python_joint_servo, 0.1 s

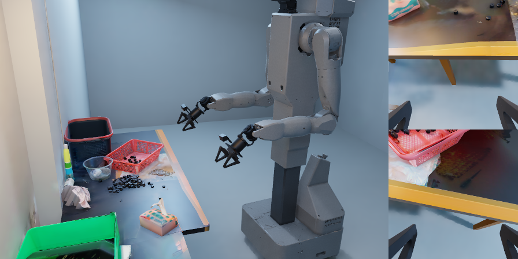R joints 5 -9 0 97 0 -41 1, 598 -295 139, 77 -8 -63, 2 -99 15, 89. L joints -6 8 -1 -97 1 39 0, 598 270 136, 79 5 -62, -3 -99 -12, 89. Torso joints -170. Base. Camera 1305 1690 884, -35 -87 -34, -93 37 0
right.servo_j([0.091, -0.158, -0.005, 1.687, 0.004, -0.714, 0.012])
right.gripper.move(0.089)
left.servo_j([-0.099, 0.135, -0.016, -1.685, 0.011, 0.681, 0.003])
left.gripper.move(0.089)
torso.move(-0.170)
base.move(0.000, 0.000, 0.000)

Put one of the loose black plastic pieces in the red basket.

base.move(0.009, -0.004, 0.000)
